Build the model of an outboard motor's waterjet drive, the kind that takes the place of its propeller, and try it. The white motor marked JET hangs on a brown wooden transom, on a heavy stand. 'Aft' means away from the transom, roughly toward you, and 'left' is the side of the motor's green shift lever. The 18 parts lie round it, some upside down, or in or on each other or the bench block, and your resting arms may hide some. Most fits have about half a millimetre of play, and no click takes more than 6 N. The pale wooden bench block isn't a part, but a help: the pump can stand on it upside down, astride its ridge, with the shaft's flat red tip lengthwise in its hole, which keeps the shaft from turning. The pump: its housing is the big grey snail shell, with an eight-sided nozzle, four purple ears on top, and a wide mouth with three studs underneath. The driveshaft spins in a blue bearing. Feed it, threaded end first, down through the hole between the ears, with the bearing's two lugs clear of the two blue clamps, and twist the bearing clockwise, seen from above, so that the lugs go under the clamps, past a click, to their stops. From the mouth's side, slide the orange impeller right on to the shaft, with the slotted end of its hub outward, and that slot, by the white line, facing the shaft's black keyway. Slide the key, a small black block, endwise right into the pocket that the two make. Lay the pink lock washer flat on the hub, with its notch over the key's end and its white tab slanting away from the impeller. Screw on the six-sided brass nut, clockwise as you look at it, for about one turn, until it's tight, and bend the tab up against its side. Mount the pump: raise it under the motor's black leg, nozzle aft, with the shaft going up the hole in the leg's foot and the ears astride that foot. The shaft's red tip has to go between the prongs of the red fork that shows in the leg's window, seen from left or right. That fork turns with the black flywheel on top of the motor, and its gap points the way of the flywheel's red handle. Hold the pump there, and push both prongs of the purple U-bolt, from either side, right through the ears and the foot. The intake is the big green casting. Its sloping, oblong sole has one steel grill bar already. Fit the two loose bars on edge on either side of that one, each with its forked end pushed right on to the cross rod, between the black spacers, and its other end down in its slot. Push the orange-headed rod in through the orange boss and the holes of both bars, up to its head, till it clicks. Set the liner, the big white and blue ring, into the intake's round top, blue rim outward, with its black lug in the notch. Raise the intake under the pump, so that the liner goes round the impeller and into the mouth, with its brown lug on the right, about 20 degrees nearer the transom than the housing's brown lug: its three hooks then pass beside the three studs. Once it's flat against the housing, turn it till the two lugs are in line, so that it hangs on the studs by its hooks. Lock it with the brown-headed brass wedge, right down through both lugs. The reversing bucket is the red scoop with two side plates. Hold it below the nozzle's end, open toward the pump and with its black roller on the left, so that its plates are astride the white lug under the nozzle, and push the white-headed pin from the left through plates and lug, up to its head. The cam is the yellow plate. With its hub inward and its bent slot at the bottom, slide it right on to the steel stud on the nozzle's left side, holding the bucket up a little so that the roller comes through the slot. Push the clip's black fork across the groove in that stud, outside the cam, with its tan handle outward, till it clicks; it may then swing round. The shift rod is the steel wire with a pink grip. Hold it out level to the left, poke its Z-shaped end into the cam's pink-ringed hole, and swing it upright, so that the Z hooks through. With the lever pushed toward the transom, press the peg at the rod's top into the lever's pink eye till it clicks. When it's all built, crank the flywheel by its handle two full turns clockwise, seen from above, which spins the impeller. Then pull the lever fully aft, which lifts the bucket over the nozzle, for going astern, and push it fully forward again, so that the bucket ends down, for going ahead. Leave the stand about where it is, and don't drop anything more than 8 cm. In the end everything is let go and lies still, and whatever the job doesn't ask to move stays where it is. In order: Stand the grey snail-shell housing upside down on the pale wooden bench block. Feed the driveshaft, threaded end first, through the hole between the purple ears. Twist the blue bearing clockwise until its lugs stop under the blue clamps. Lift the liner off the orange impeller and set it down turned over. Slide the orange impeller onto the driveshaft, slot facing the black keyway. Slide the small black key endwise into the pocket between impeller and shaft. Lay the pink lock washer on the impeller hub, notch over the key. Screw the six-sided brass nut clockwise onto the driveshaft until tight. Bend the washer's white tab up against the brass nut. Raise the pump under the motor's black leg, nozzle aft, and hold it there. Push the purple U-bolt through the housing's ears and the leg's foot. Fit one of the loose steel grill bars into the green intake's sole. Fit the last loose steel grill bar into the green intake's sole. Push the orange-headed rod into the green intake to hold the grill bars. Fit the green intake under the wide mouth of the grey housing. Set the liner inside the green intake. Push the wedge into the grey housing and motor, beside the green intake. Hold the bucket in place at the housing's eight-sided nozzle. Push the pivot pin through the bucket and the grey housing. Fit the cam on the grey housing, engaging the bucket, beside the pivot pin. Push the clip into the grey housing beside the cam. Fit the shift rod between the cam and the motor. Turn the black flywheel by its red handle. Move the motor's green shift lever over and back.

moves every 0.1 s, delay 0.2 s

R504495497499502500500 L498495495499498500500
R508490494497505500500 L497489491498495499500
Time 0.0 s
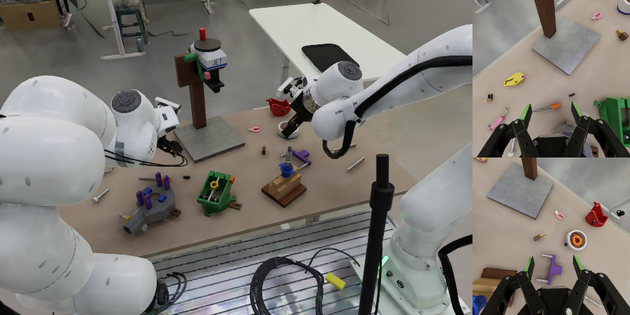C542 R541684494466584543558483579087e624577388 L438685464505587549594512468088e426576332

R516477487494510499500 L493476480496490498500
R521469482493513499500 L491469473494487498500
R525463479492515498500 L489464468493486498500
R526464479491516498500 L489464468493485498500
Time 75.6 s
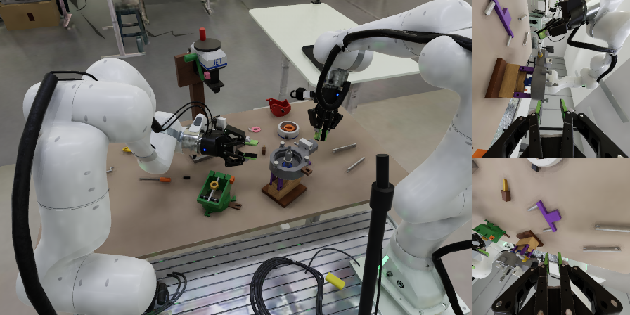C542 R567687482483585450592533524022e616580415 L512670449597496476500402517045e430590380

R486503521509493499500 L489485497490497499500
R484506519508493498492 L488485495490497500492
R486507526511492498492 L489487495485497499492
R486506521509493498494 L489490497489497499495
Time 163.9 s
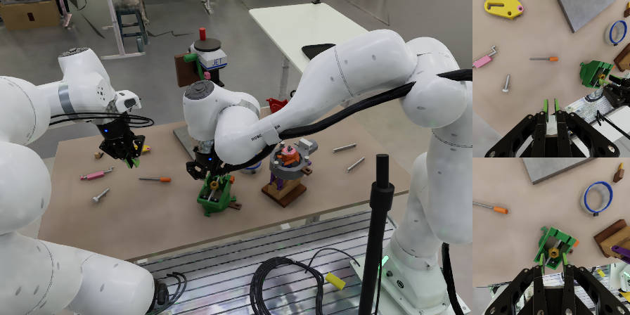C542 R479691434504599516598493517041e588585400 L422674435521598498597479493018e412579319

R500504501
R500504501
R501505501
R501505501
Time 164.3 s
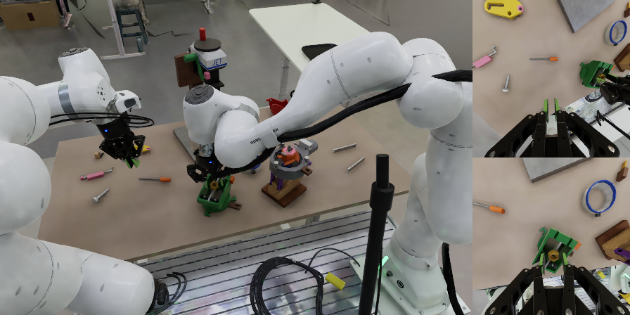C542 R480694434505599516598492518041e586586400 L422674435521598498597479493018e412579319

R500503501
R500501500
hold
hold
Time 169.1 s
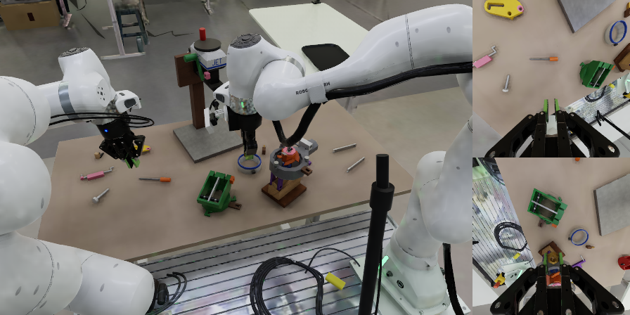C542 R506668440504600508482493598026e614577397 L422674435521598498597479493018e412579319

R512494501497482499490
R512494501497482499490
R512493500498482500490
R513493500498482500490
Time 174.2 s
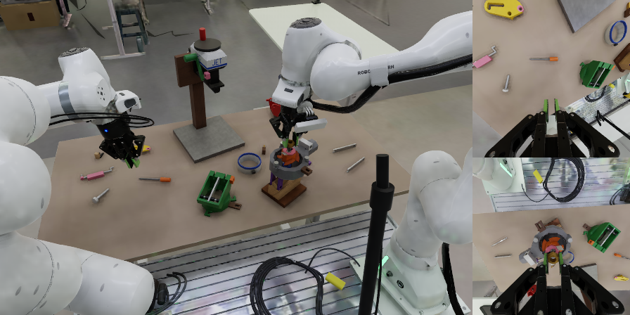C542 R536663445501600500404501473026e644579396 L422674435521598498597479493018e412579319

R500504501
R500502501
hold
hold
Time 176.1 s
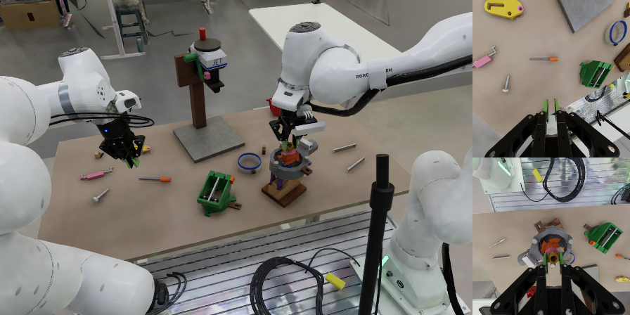C542 R536665445500600500404501473028e644579396 L422674435521598498597479493018e412579319

hold
R500501500
R500501501
R500503501
R500504502
R499505502
R499504502499500500500
R499503502499521500500
R499501501500542501500
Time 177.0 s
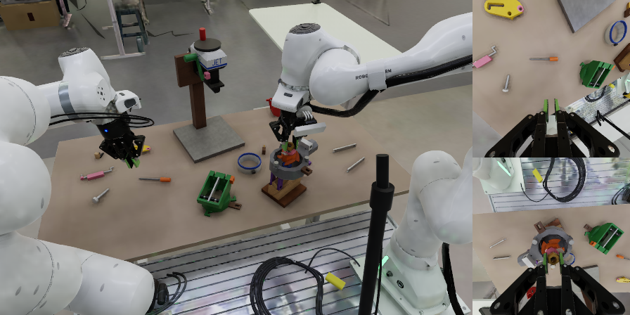C542 R536666445501600500404501473028e643579396 L422674435521598498597479493018e412579319

R498500501501549500500
R499501499501549500500
R499502500500548500500
R499501500500548500500
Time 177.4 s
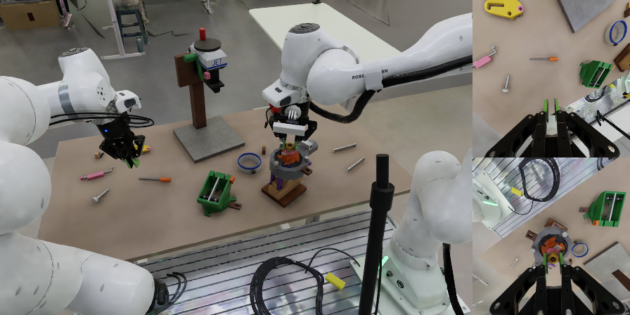C542 R536666446500600500405500532028e642579393 L422674435521598498597479493018e412579319

R498501500500548500500
R498501500500549500500
R498501500501549500500
R499501500501548500500
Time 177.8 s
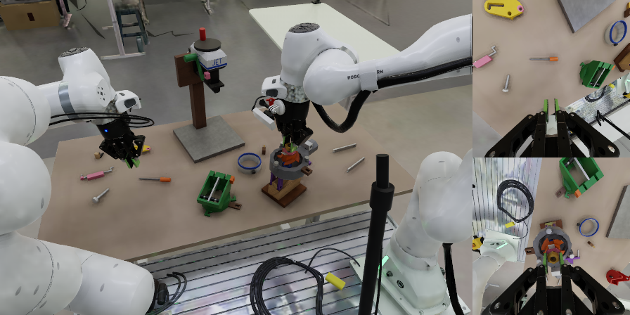C542 R536667446500600499451501587028e639578390 L422674435521598498597479493018e412579319

R499501500500548500500
R499501500500549500500
R499501500500549500500
R498501499501548500500
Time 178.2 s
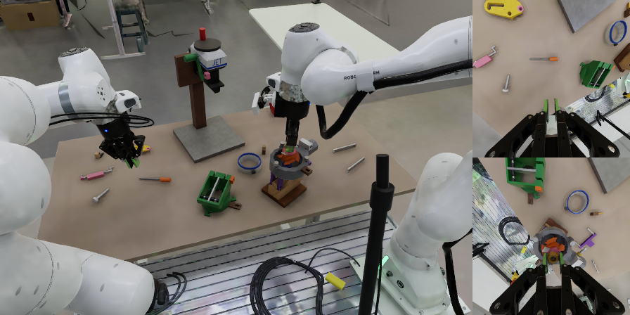C542 R536667446500600500523500597028e637578386 L422674435521598498597479493018e412579319

R499501500500548500500
R500501499500549500500
R500500500500527500500
R500500499501506500500e497501493
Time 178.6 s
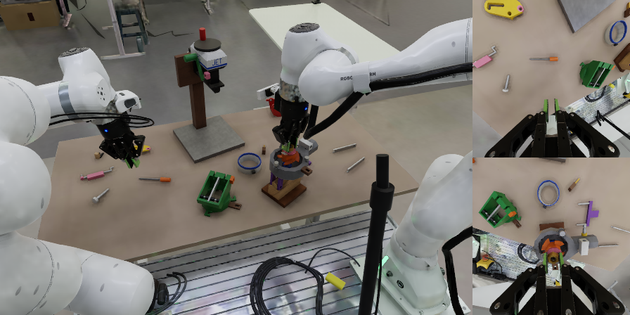C542 R536667446500600500583500556028e635578383 L422674435521598498597479493018e412579319

Re497500496
hold
hold
hold
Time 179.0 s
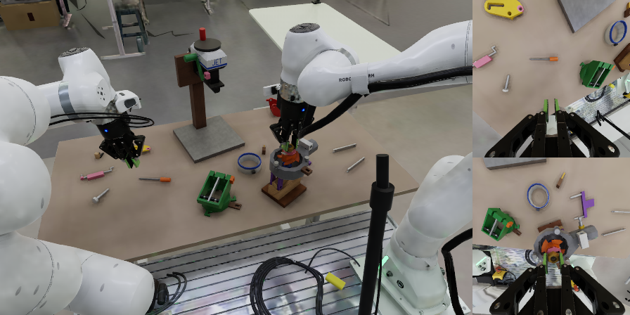C542 R536667446501600501590499543028e634578380 L422674435521598498597479493018e412579319

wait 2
R501500500
hold
R501500500500500500507
R500500501500500500507
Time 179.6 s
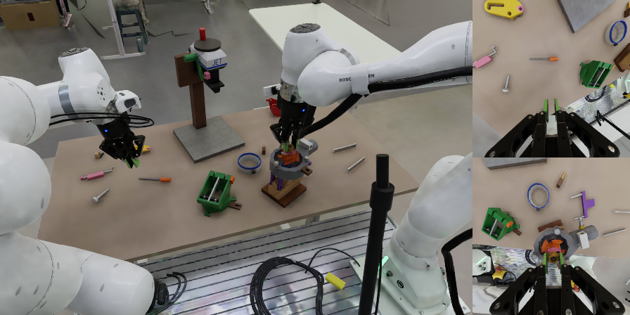C542 R536667446500600501590499543028e634578380 L422674435521598498597479493018e412579319

R500500501500500500505
hold
hold
hold
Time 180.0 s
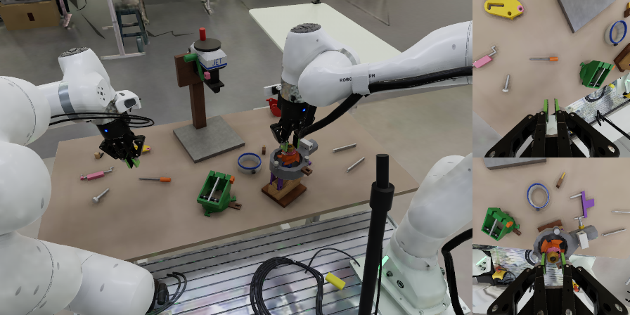C542 R536667446500600501590500543035e634578380 L422674435521598498597479493018e412579319

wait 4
R500500500500480500500
R500500500500460500500
R500500500500454500500
R500500501500455500500
R500500501500455500500
R500500501500454500500
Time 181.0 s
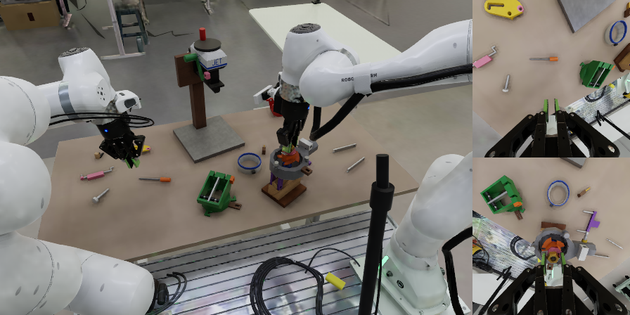C542 R536667446500600501553499585034e636578383 L422674435521598498597479493018e412579319

R500500501500454500500
R500500500500454500500
R501500501500455499500
R501500501500455499500
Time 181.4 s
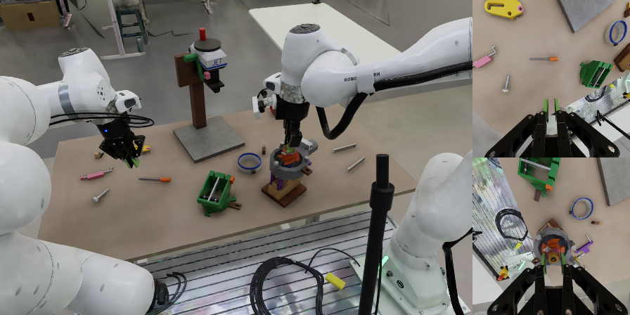C542 R536667446500600501486499599034e637578386 L422674435521598498597479493018e412579319

R501500500500454500500
R501499500500454500500
R501499500500455500500
R502500500500455500500
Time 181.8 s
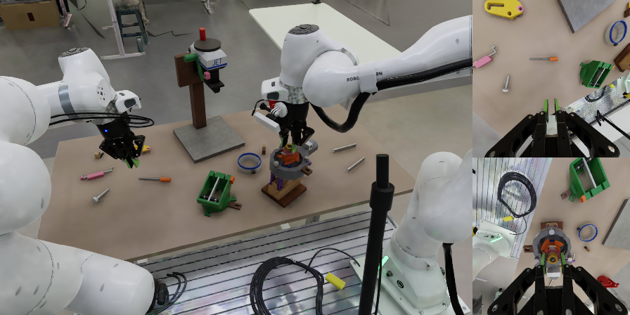C542 R535667446500600500426500567034e639578390 L422674435521598498597479493018e412579319

R502500500500454499500
R502500500500454500500
R501499499500454500500
R502500500500455500500
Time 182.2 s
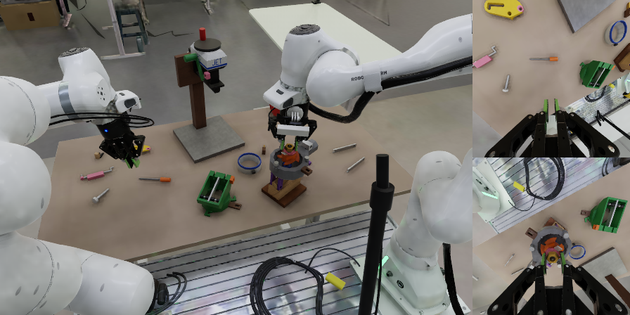C542 R535667446500600501400500504034e642579393 L422674435521598498597479493018e412579319

R502500500500475499494e503501502
R502500500500494500494e500500498
R501499500500500500495
hold
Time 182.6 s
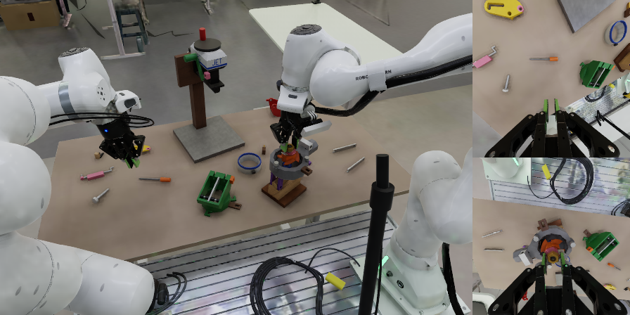C542 R536667446500600500410500457031e644579396 L422674435521598498597479493018e412579319

hold
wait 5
R500500499500521500500
R500500499500542500500
R499501500500548500500
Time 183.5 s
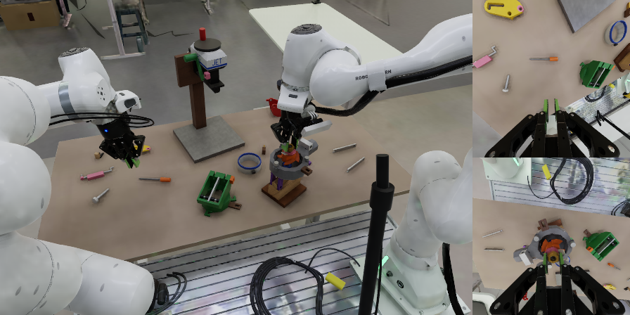C542 R536667446500600500407500462028e643579395 L422674435521598498597479493018e412579319

R498501500500547500500
R499501501500547500500
R498500500501548500500
R498500500501548500500
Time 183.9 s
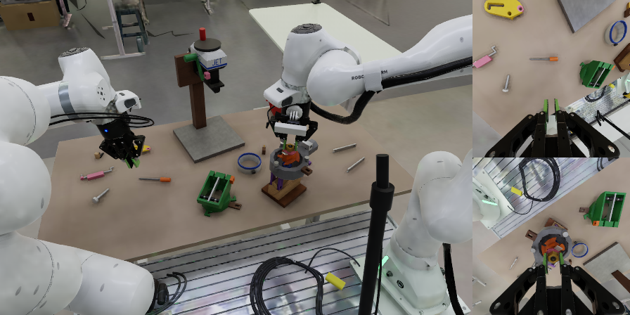C542 R536667446499600500405500531028e641579391 L422674435521598498597479493018e412579319

R499500500500547500500
R499501500500547500500
R498501500500548500500
R498500500500548500500
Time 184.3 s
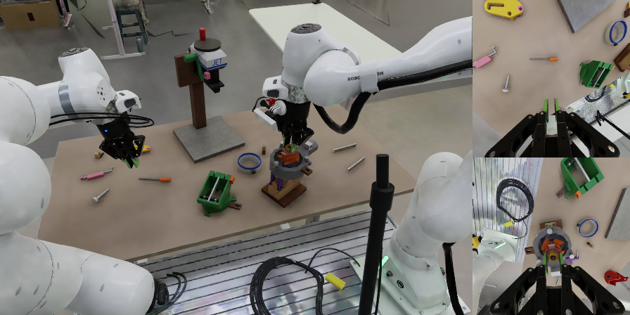C542 R536667446499600500449500586028e639578387 L422674435521598498597479493018e412579319

R498500500500547500500
R499500501501547500500
R498500500501548499500
R499500500500548500500
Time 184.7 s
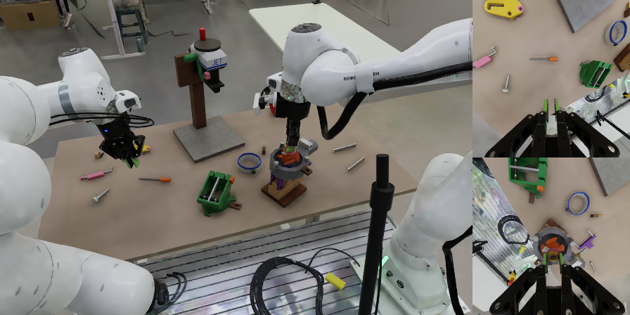C542 R536667446499600500519500598028e636578384 L422674435521598498597479493018e412579319

R499500500500547500500
R500500500500547500500
R499500498500547500500
R500499499500548500500
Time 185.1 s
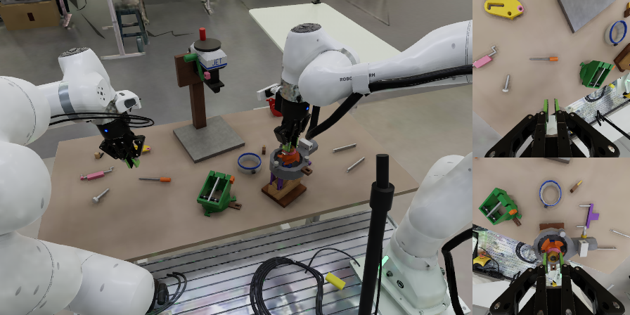C542 R536667446500600500579500561028e634578380 L422674435521598498597479493018e412579319

R500500500501548500500
R500500499501547500500
R500500499500547500500
R500500499500548500500
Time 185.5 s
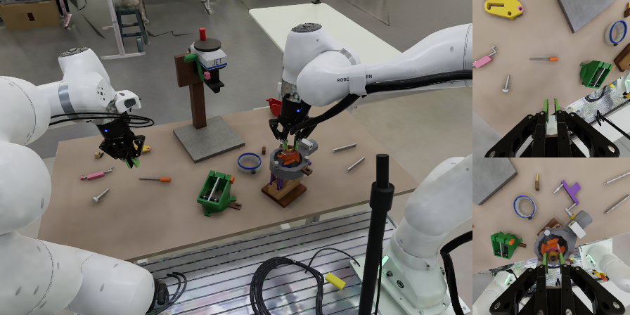C542 R536667446500600500600500493028e632579376 L422674435521598498597479493018e412579319

R500500500500548500500e489503485
R499500499501527500500e492502488
R500500499501506500500
hold
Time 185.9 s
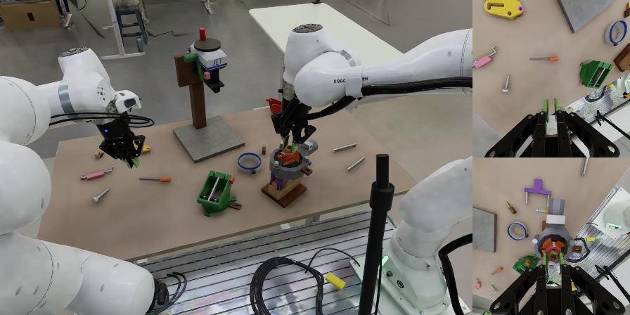C542 R536667446500600500574500433028e629580372 L422674435521598498597479493018e412579319

hold
hold
hold
hold
hold
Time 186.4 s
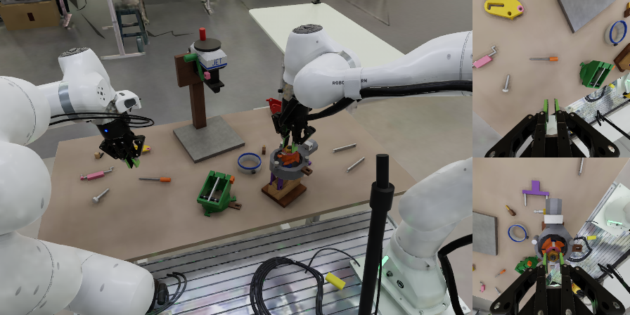C542 R536667446500600501573500431028e629580370 L422674435521598498597479493018e412579319

hold
R500500500500507500500
R500500500500514500500
R500500500500509500500
hold
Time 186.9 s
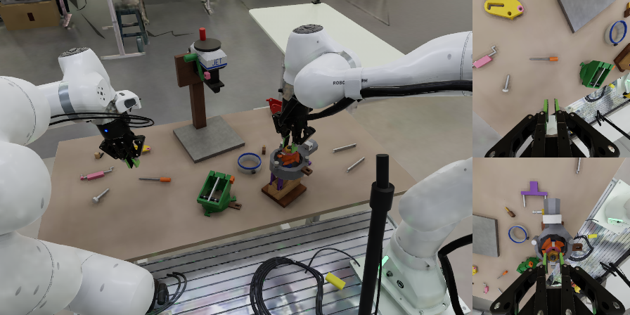C542 R536667446500600501570501429028e629580370 L422674435521598498597479493018e412579319

hold
hold
R500500500499506500500
R500500500500512500500
R500500500500509499500
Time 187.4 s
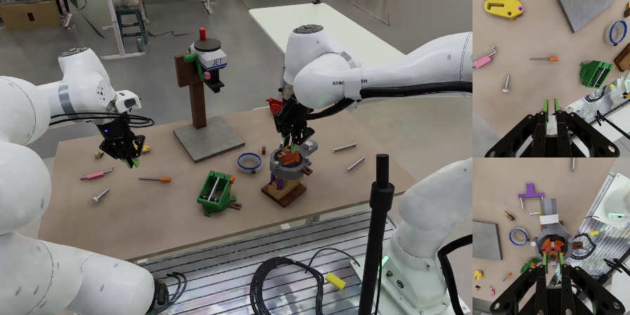C542 R536667446500600501563501422028e629580370 L422674435521598498597479493018e412579319

hold
hold
hold
R500500500500500500515
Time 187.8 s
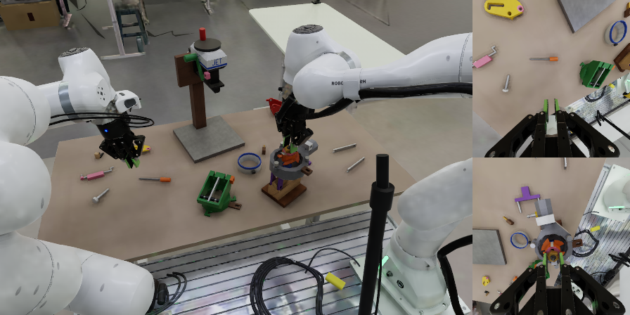C542 R536667446500600501556501417028e628580369 L422674435521598498597479493018e412579319

R500500500500500500515
R500500500500500500513
hold
R499499501
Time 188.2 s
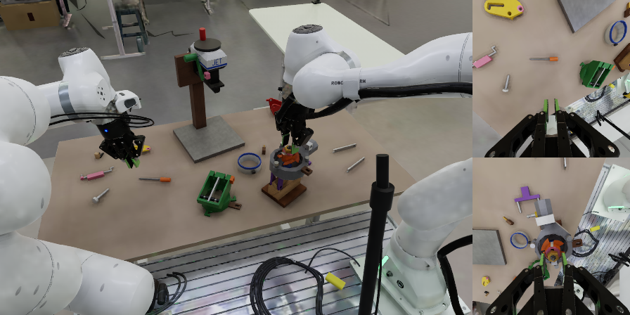C542 R536667446500600500555500417041e628580369 L422674435521598498597479493018e412579319

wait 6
R500500500500481500500
R500500500500462500500
R501500501500456500500
R501501502500456500500
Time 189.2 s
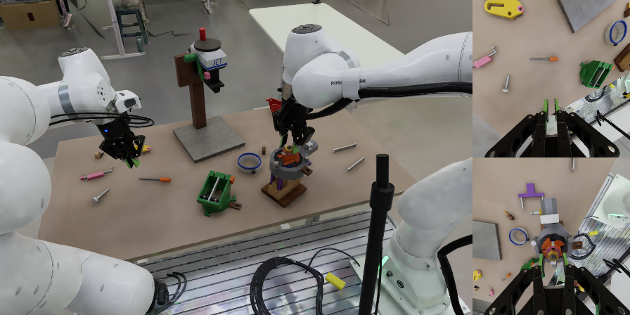C542 R536667446500600501571500429043e628580370 L422674435521598498597479493018e412579319

R500501500500457500500
R500500500500457500500
R500500501500456500500
R500500501500456500500
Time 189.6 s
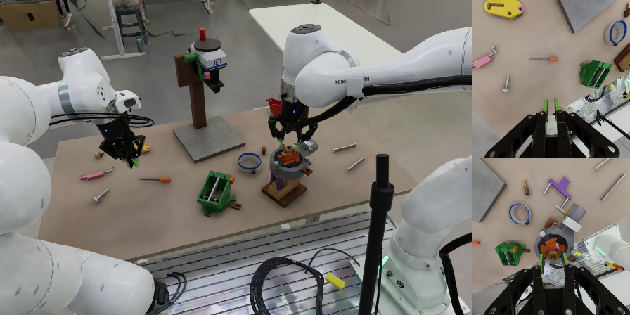C542 R536667446501600501599499488043e631579374 L422674435521598498597479493018e412579319

R500500501500457500500
R500500501500457500500
R500498501500475500500
R499497501500494500500
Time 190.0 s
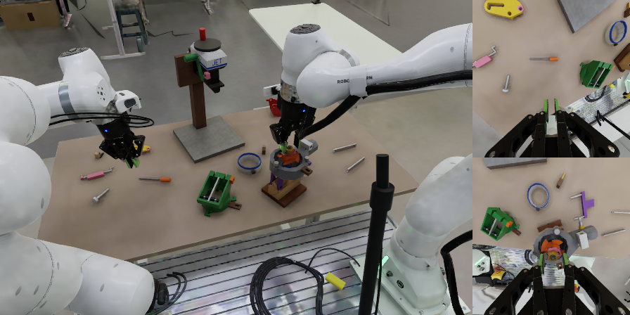C542 R536667446501600501586499551043e633578378 L422674435521598498597479493018e412579319

R498495500503500496500
R498495497506500492500
R496496497509500488500
R496498497510500487500
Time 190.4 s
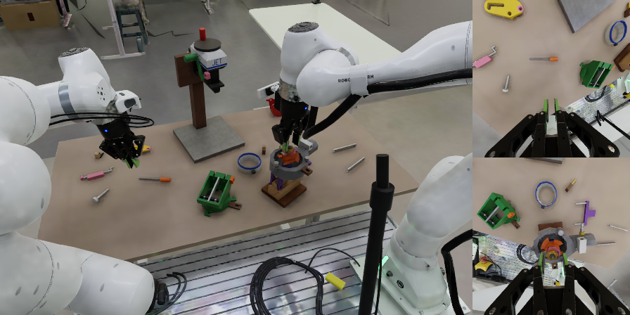C542 R536665446504600504578495562043e632578379 L422674435521598498597479493018e412579319

R496499498510500486500
R496499498510500486500
R497500500510501486500
R497501500511501487500
